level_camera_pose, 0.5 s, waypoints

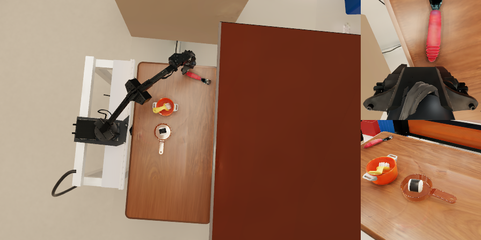R 33 1254 360, 1 100 0, -37 1 -93, 43. Camera 1300, 0 100 8, 100 0 0
R508813340501600500463501407043

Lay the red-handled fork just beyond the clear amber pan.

R515814332501600499464500407043
